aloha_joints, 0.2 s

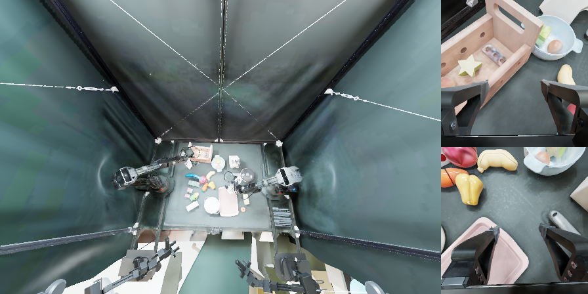R joints 11 1 40 -57 36 97, 25 -82 66, 41 47 -78, 77 -64 1, 63. L joints 37 -24 55 -22 15 19, 187 186 128, 33 -63 -70, -82 -56 12, 63. Camera -227 7 1228, 44 -2 -90, 2 -100 3
[0.654, -0.420, 0.955, -0.388, 0.267, 0.326, 1.00, 0.194, 0.025, 0.701, -0.999, 0.631, 1.685, 1.00]

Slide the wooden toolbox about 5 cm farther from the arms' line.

[0.702, -0.346, 0.826, -0.323, 0.449, 0.437, 1.00, 0.194, 0.025, 0.701, -0.999, 0.631, 1.685, 1.00]
